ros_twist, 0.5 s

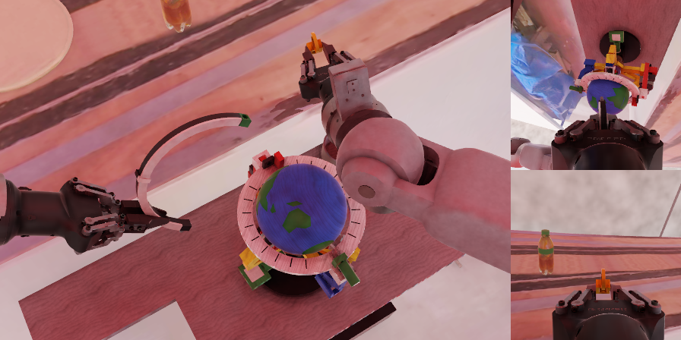R 654 39 231, 86 31 -40, 40 -90 17, 22. L 327 192 259, 34 -76 -56, 80 54 -26, 12. Camera 99 29 882, 45 8 -89, 18 -98 0

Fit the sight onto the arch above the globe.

right_twist: {linear: {x: -0.149, y: 0.017, z: 0.185}, angular: {x: -0.08, y: -0.66, z: 0.59}}
right_gripper: {position: 0.000}
left_twist: {linear: {x: 0.000, y: 0.000, z: 0.000}, angular: {x: 0.00, y: 0.00, z: 0.00}}
left_gripper: {position: 0.000}
